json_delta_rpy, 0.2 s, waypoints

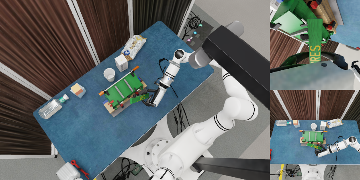R 350 -21 197, 72 57 -39, -69 56 -46, 26, tips -9 76 129, -8 125 135, -15 88 81, -33 87 76, -52 92 73. L 286 507 115, 0 1 -100, 97 22 0, 30, tips -7 72 138, -6 124 144, 6 89 89, 23 90 84, 42 97 82. Camera 139 207 1201, 26 -21 -94, -64 -77 0

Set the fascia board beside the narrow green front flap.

{"right": {"position": {"x": 1.1, "y": -0.3, "z": -3.4}, "rotation": {"roll": -2.6, "pitch": 0.1, "yaw": 0.0}, "grip": 0.00, "thumb": {"thumb_x": 0.0, "thumb_y": -0.3, "thumb_z": 0.1}, "index": {"index_x": 0.0, "index_y": 0.7, "index_z": 0.2}}, "left": {"position": {"x": 0.0, "y": 0.3, "z": 0.0}, "rotation": {"roll": 0.0, "pitch": -0.1, "yaw": 0.0}, "thumb": {"thumb_x": 0.0, "thumb_y": 0.8, "thumb_z": -0.2}, "index": {"index_x": 0.0, "index_y": -0.6, "index_z": -0.2}, "middle": {"middle_x": 0.0, "middle_y": 0.0, "middle_z": 0.1}, "little": {"little_x": 0.0, "little_y": 0.0, "little_z": 0.1}}}
